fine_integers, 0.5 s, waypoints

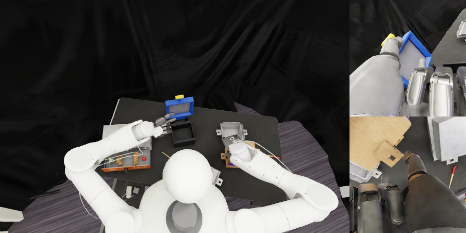R 393 -270 171, -1 -18 -98, -100 4 0, 55, tips -47 -66 205, -45 -133 203, -23 -72 106, -6 -78 95, 15 -80 89. L 534 51 278, 47 -88 11, 0 -13 -99, 54, tips -50 67 200, -48 134 201, -18 76 104, 0 81 93, 21 83 87. Camera 10 32 1243, 48 1 -88, 2 -100 0
39318,-27011,17056,20818,-21638,1929,5519,-4720,-6580,20527,-4533,-13334,20291,-2330,-7194,10598,-551,-7755,9472,1519,-7976,8856,53442,5083,27805,-5198,18344,-20854,5397,-4962,6748,20042,-4842,13442,20142,-1816,7598,10390,-20,8130,9292,2059,8292,8677

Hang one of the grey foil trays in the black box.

39351,-26997,17063,20983,-21490,1976,5750,-4706,-6616,20524,-4516,-13288,20289,-2330,-7194,10598,-551,-7755,9472,1519,-7976,8856,47499,2805,21889,3748,19352,-19401,5686,-4945,6788,20039,-4821,13389,20139,-1816,7598,10391,-19,8129,9293,2060,8291,8679
